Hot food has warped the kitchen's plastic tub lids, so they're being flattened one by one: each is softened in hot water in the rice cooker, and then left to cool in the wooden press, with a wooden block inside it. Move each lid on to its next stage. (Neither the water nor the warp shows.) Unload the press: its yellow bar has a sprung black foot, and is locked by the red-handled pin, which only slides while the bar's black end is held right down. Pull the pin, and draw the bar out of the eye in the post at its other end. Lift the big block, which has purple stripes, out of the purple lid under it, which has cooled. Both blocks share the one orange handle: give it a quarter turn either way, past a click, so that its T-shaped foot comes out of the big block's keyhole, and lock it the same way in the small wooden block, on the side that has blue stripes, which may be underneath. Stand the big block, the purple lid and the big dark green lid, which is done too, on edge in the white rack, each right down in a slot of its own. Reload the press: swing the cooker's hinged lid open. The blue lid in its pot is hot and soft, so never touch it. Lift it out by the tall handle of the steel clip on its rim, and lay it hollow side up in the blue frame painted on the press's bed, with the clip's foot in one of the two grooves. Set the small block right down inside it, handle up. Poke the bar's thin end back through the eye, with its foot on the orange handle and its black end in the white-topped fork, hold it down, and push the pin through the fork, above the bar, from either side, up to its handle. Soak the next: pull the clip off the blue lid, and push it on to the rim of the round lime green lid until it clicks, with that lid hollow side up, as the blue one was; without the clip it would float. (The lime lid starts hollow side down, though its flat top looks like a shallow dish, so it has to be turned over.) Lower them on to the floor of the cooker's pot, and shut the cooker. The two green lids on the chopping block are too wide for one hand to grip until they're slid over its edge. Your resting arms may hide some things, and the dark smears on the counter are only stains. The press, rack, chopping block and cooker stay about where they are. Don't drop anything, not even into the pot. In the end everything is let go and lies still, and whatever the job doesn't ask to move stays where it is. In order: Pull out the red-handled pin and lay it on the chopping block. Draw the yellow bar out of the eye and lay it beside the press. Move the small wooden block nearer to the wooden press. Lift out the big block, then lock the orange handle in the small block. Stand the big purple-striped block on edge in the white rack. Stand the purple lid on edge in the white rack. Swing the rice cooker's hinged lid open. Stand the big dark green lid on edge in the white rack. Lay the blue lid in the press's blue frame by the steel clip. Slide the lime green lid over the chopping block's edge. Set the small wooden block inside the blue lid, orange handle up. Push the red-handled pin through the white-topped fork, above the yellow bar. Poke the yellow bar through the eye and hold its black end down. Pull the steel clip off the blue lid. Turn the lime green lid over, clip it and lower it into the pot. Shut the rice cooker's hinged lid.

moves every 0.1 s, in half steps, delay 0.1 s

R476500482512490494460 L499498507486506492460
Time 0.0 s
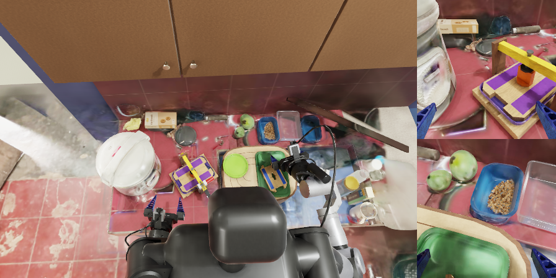C566 R585795366472558577594502533104e611746247 L455792312508525597600503491103e445731192

R453498463523478490460 L499494514474512485460
R441506449523474490460 L498482522472516484460
R446502453523474490473 L500484520472516484471
R444504454521474489485 L500486520472516484483
R443506456521474489495 L501486521472516484494
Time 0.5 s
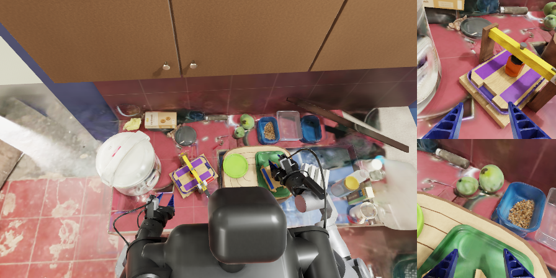C566 R572794356460544581584482551044e614741239 L455791315525547585597482482043e424726200

R442504457520472490500 L498486522471516485500
R445508460516470489500 L498486522471516485500
R445508463516470489500 L500488520473516486500
R445506467516470489500 L497492520473514486500
R445508467513468490500 L499496517471510488500
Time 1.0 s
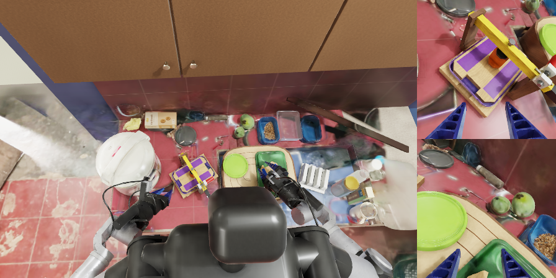C566 R559793348445534576568466565043e624732243 L455788319542561567590463477042e401715219

R444504471515468491500 L501496518475508490500
R447504474513466490500 L506498518475504493500
R446506475511466489500 L507498521477500497500
R449504481511466489500 L515498519478496498500
R448504480510466490500 L517498521480494502500
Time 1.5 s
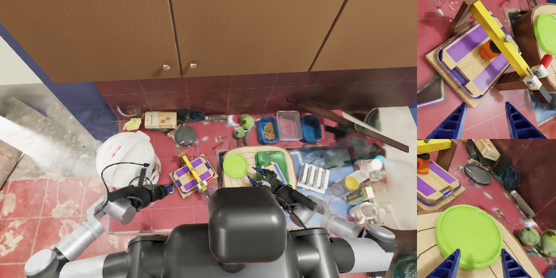C566 R544794341427532561543453577043e629725260 L457787323549572550586452485042e393706240

R449504484510466490500 L522500520484490505500
R448504485509464489500 L527500521484488508500
R450504489507464488500 L536500518484486511500
R451504492506464489500 L537498521487482513500
R452504493504462488500 L544500519488480516500
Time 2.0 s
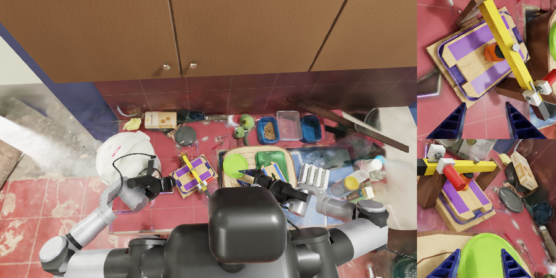C566 R530795336414535537513445582043e626720279 L462788328537583542590457504042e397717251

R451504495504462488500 L545502517490478520500
R450504496504462488500 L549502518491476521500
R451506495503462487500 L549504518490476523500
R451504498503462487500 L549504518489476524500
R453504499503462487500 L545506520489476524500
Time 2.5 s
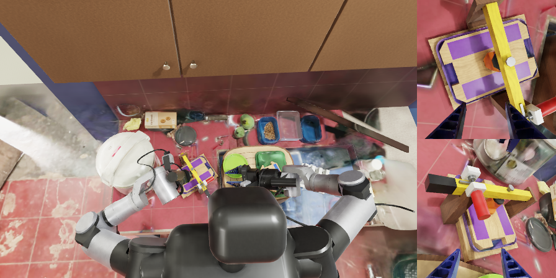C566 R517796334410543508480444580043e615712300 L473790333510592539593477530042e411732272

R456506498503462487500 L544510519488476521500
R462506501504466488500 L537514514488478519500e576490582
R475504503505478491500e459496524 L525510510490486513500e542474563
R491502505502492497500e493508502 L514512508492492507500
R496498505 L512520501492492501500
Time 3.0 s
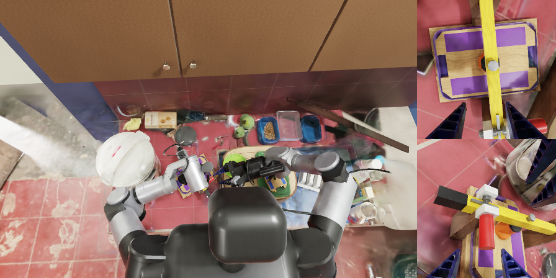C566 R508797333416552485454446571043e600707313 L482792336490595529588495548042e430734291

L511520499492494501500e510482523
L510516500492496501500e505472526
L504510505496496502500
Re509512492 L505512504494496501500
Re510512490 L509512502494496501500e508480519
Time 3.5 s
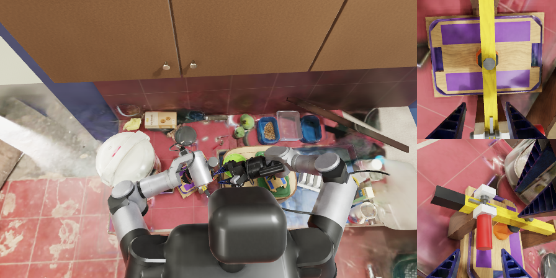C566 R507797333416551485454446571043e601708312 L484796336488597522585499553042e433731296

R499498504 L509512502494496501500e504474524
L502508504
hold
hold
hold
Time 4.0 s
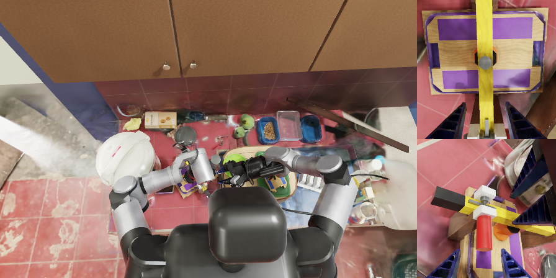C566 R507797333415551485455446571043e601710311 L485798336487597519584501554042e435729298

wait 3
R484510501 L496518505
R470516499 L494534508500498500500
R468514495 L492536504
R476512499 L495530504e496494502
R480512497 L496524502e495490504
R484508498 L492516504
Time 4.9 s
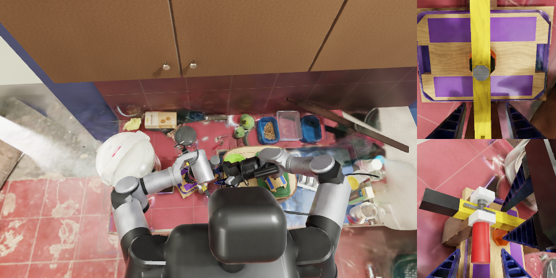C566 R502800333415551485454445570043e598713312 L485805338488597519584500555042e435729298

R491502498498500499460 L493508502500500500460
R496500499500500500460 L496502502500500500460
R497498498500500500473e506506495 L496500499500500500472
R498498496500500500483e506506495 L500500500500500500485
R498498496500500500483 L500500500500500500484
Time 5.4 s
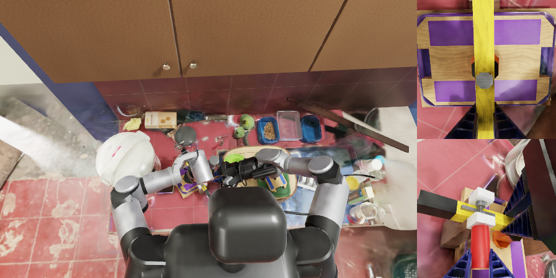C566 R501801333416552486454446571018e597714312 L484807338487597519584500555016e435729298

R498498496500500500483 L500500500500500500484
R498498496
R498498496
R498498496 L498504499502500501490
R498498496 L497510498504500501490
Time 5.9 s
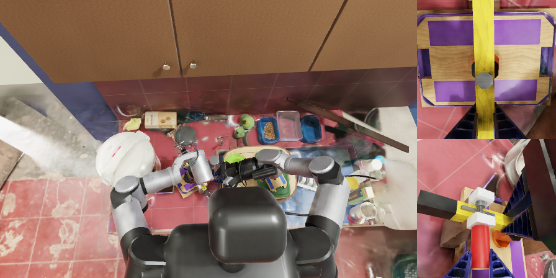C566 R501801333416552486455446571018e597714312 L484807338487597519584500555016e435729298

R497498498 L497512498
R497500498 L495514496503500502490
R497500498 L494518495505500504490
R497498498 L495518494
R497498498 L496514492e499494504
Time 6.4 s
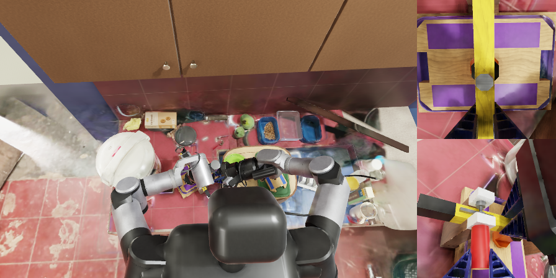C566 R501801333416552486455446571018e597714312 L484808339486596524584499555016e435730298

R497500498 L496512492e499494504
R497500498 L496510492
R497498498 L496510492
R497498498 L496510492
R497500498 L496510492
R497500498 L496510492
R497498498 L496510492
R497498498 L496510492
R497500498 L496510492
R497500498 L496510492
R497498498 L496510492
R497498498 L496510492
R514500508 L496510492
R529500518 L496510492
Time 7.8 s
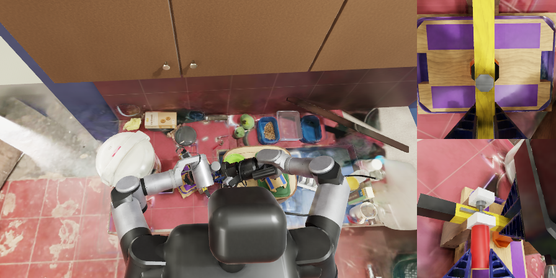C566 R501801333416552485454446570019e598714312 L484809339485596524584499555016e435729298

R542500528 L496510492
R545502533 L495510491
R551502539 L487510490
R548502542 L480510490498498506490
R528502526 L480510490498498506490
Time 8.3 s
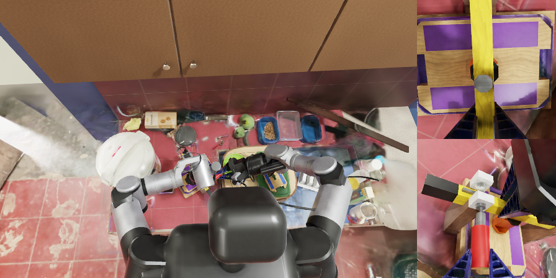C566 R510801338416552484454446570018e599714311 L486809339488596525584497554016e435729298

R513500515 L482500491490498503490
R505500509e505510494 L483492492486498499490e490480510
R502500507e505510494 L484488495487498497490e490478510
R501500506 L484494498492500501490
R502500504 L486494499493500499490
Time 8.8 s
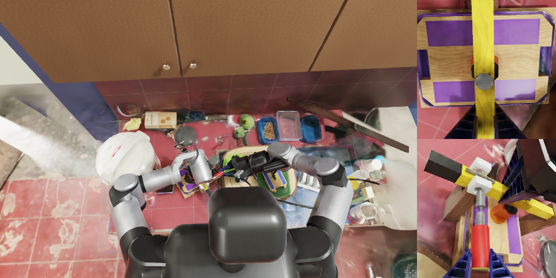C566 R512801340416552485454446571018e600714310 L486806338490598517584498554016e434726300

R502502504 L487492500493498499490
L486490502493498499490
L488488503491498498490
L488488503494498498490
L489492504
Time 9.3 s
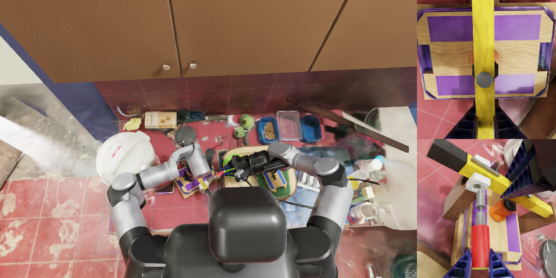C566 R512801341416552486454446571018e600714310 L486804338494599511584499554016e433725300

L489496504
L489498504
L489498504
L489498504
L489498504
L492498504
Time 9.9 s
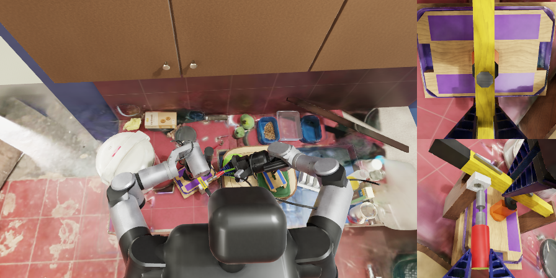C566 R512801341416552486455446571018e600715310 L485804338494599511584499555016e433725300

L495500504
L496500502
L496500502
L496500502
L496500502
L496500502
L496500502
L496500502
L496500502
L496500502
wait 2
R513502487492514504490 L509502485502500504490
R527506475485528506490 L522504469504500505490
R534508466481532505490 L526504467
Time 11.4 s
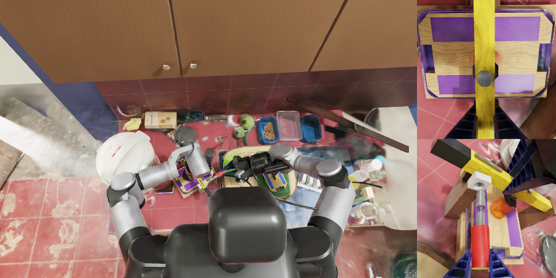C566 R514801340414550490461448575018e604715308 L485803338491599513583500556016e433724300

R530504465482532506490 L522504472
R530504468482534506490 L515488484
R531506466481534505490 L513472487
R526502470482530504490 L501452483500502500490e483466512
R524502473483528502490 L488440480e470456509
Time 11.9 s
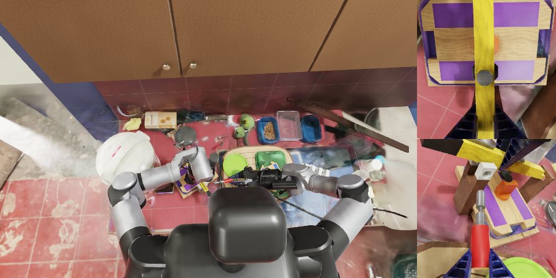C566 R523803332412547509488460591018e617717296 L486800334490599513583501556016e433724301

R515500481488520503490 L492454481501506498490
R512500484489516501490 L483480467504506498490
R515502487488518499490 L468494450504506501490
R518502484487520497490 L457500438503506502490e447478474
R510500487493514499490 L481502460e469476488
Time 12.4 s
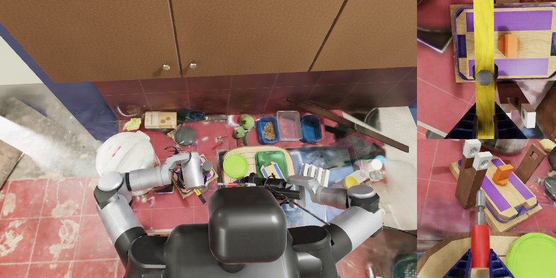C566 R528804328415548520506471596018e624718287 L477792327487598517584501554016e423717299

R509500489491514498490 L479502461501506498490
R514502488487518497490 L470502451504506498490
R515500484487520497490 L460506441504506501490
R516502482484522495490 L469524445504506501490
R518502481481524495490 L469540448506506502490
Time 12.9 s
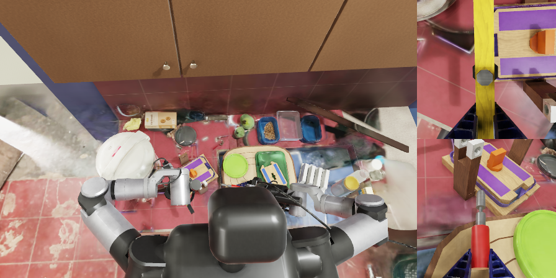C566 R531805325420553528521480596018e627718280 L466792318485596524585500552016e413713292

R513500487485518496490 L480536454e482504478
R511500486488516496490 L490548464502506501490e492514484
R514500485486520495490 L493562479506506502490
R515502484484520495490 L495572468503506502490
R514500485485518496490 L495572471503504502490
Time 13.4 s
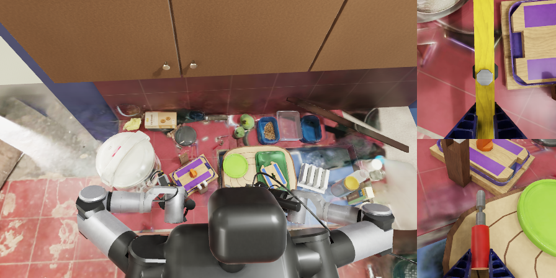C566 R536807322429561534538492592018e630718273 L459804312482593532587500549016e409717285

R514500485486520495490 L496574472503504502490
R513500483486520495490 L497576475503504502490
R503498490491510498490 L503548480
R498512496 L508540483e506528482
R498528499 L513548490e510534480
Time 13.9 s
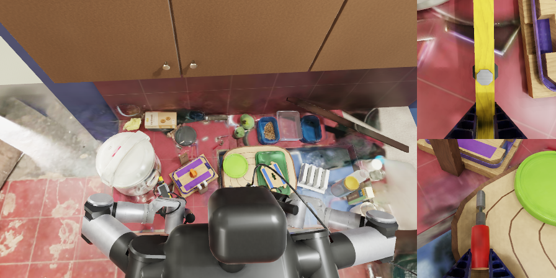C566 R538808319436567537550500586018e631720268 L456819310479590537589501546016e411726281

R501528498 L511544486
R502520497 L511528489
R500510497500500500523 L513514490498502499524
R500504497500500500523 L516508489497502498524
R501500498500500500518 L513506490498502496520
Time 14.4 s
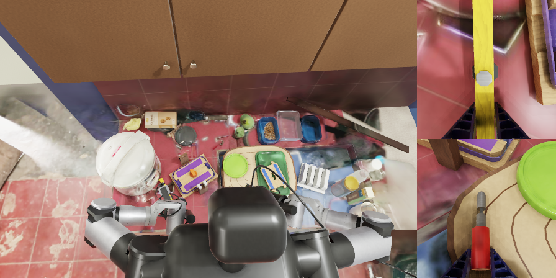C566 R538812319436567537550500586038e629722268 L456825309478590537588502547036e412729278

L515504491
L511504489
L514504488
L513504487
L513504487
L511506489
R512460497 L513462490
R526418495498502499500 L513420490
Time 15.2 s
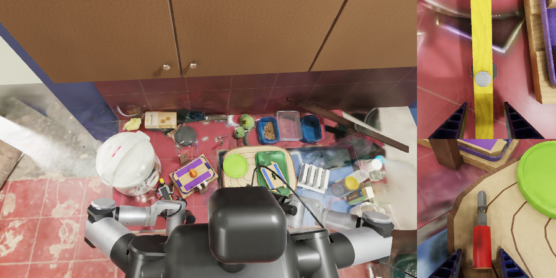C566 R540809319437568537550500586040e631720268 L455822308478590537588502547039e412728279

R535428504494512495540 L525414510495500494500
R534458511489520491540 L531432519492500491500
R522480507493516492540e505490491 L524458518495500494500
R520488513495516494530e502500491 L531478529492500491500
R527494514489522491518 L541486542484498488500e516494525
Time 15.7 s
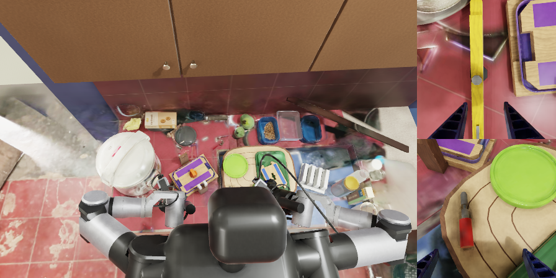C566 R548799321446573541561501579092e635710267 L458807313480593533588502548039e410721284

R526492515491520493506 L541484552487498487500e519498525
R522490517492518491500 L540492549487496487500
R529492518490520490500 L544496554483496487500
R524490518492520491500 L546494558484496488500
R526492518492522491500 L546494558485494486500
